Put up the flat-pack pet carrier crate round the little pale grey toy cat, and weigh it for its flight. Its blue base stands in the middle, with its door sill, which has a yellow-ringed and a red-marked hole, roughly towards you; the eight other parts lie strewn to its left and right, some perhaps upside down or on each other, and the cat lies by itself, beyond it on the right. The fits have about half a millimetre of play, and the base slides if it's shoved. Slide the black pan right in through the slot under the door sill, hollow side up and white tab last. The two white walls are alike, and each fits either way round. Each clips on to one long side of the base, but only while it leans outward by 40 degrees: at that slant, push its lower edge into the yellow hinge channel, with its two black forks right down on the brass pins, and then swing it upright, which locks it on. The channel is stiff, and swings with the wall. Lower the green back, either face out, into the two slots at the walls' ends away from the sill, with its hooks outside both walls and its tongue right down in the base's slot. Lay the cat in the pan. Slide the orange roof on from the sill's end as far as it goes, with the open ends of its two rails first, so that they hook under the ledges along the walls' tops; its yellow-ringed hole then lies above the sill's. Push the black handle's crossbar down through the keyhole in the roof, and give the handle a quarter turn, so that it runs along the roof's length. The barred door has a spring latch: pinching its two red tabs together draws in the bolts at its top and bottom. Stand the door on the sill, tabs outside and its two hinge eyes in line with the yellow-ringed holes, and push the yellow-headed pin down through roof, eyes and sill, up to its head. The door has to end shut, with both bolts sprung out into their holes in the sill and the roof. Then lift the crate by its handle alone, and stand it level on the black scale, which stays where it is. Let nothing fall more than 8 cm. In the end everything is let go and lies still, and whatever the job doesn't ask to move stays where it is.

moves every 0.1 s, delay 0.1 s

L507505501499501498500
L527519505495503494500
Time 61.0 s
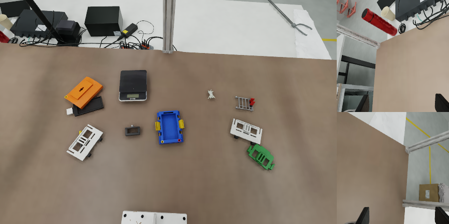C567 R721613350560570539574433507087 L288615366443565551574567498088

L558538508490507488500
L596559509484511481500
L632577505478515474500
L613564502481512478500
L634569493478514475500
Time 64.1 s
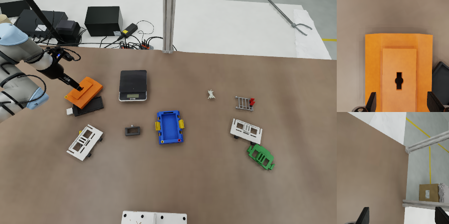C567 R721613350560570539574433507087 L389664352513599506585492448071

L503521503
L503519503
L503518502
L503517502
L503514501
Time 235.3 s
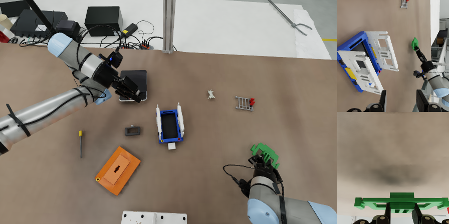C567 R618670266555559559427500568032 L482628316580550466546413481044

L499499502
L499499502
L499499502
L499499502
L499499502
L499499502
L499498501
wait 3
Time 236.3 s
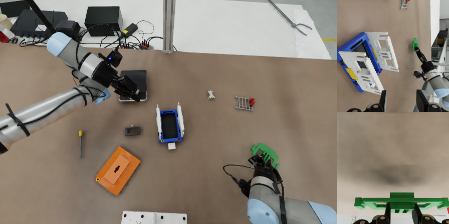C567 R618670266555559559427500568032 L481628316580550467546414481044

hold
hold
hold
R498500501500500501490
R492499504502503504490
R483498508505507508490
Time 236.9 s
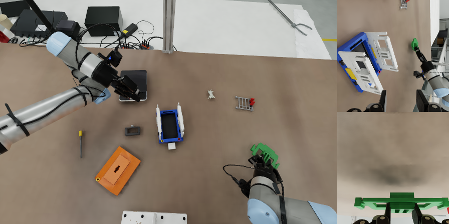C567 R618670266555559559427500568032 L481628316580550467546414481044

R471496514509512514490
R459493520512517520490
R448490527516522525490
R438485533519527530490
R430479539521531534490
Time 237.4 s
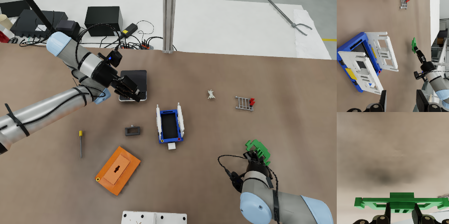C567 R609669271553562557438482577032 L481628316580550467546414481044

R422473545523534538490
R417466550524536540490
R414459554524538542490
R413452556524538543490
R413445557523539543490
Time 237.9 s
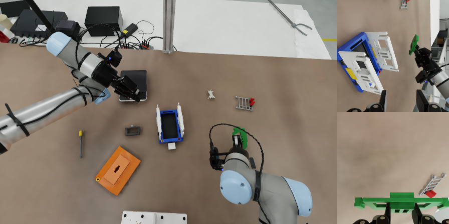C567 R585661284547569555482446582032 L481628316580550467546414481044

R416440557523538543490
R420436556521537541490
R426434553519535539490
R433435549517532537490
R441438543515528533490
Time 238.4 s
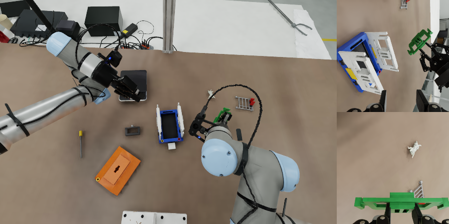C567 R560643300536575555539434564032 L481628316580550467546414481044

R450444536513524528490
R460453529510519523490
R472465521507514517490
R482478514504509511490
R490487508502505506490
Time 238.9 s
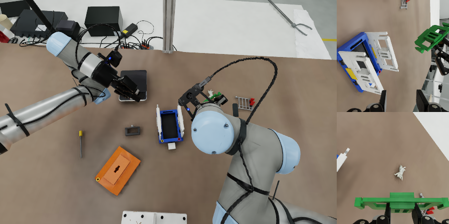C567 R545627311528577557570443543032 L481628316580550467546414481044

R495494504501503503490
R498497502
hold
hold
hold
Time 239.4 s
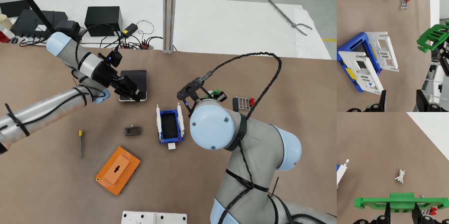C567 R543625312527577557574445540032 L481628316580550467546414481044

hold
R495503502501501502490
R481508506502504509490
R462516512504508518490
R441523518505513528490
R424529522505517536490
R415530523505519542490
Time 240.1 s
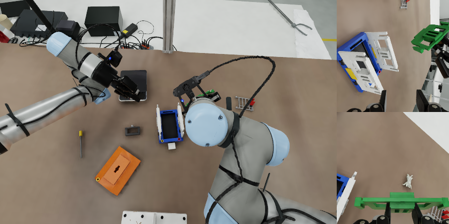C567 R536628315521579558583454533032 L481628316580550467546414481044

R414529522503519543490
R422525518502517539490
R439518513501513531490
R459512508500509521490
R475507504500505512490
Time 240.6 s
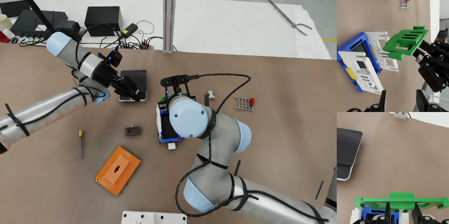C567 R513636321499581559598490515032 L481628316580550467546414481044

R487504501500502507490
R493502500500501503490
R496501499
R497501499
R498501498
